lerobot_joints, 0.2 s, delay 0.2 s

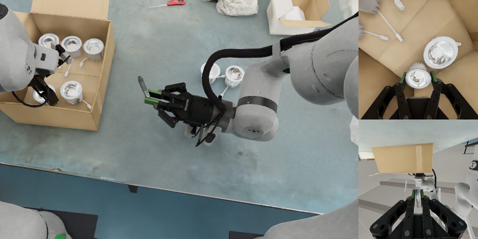R joints -10 25 25 -147 109 101 8, 379 60 157, 13 99 4, -99 13 0, 15. L joints -6 7 17 -154 -5 160 54, 401 391 39, -1 0 -100, -60 -80 0, 66. Camera 0 0 850, 42 -3 -91, 10 -99 8
{"right_j1.pos": -9.7, "right_j2.pos": 24.6, "right_j3.pos": 25.0, "right_j4.pos": -146.7, "right_j5.pos": 109.4, "right_j6.pos": 101.2, "right_j7.pos": 8.4, "right_grip.pos": 17, "left_j1.pos": -6.1, "left_j2.pos": 6.8, "left_j3.pos": 16.8, "left_j4.pos": -153.7, "left_j5.pos": -4.7, "left_j6.pos": 159.8, "left_j7.pos": 54.3, "left_grip.pos": 77}

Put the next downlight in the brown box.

{"right_j1.pos": -9.7, "right_j2.pos": 24.6, "right_j3.pos": 25.0, "right_j4.pos": -146.7, "right_j5.pos": 109.4, "right_j6.pos": 101.2, "right_j7.pos": 8.4, "right_grip.pos": 0, "left_j1.pos": -7.0, "left_j2.pos": 6.3, "left_j3.pos": 17.1, "left_j4.pos": -153.5, "left_j5.pos": -4.9, "left_j6.pos": 159.5, "left_j7.pos": 54.4, "left_grip.pos": 30}
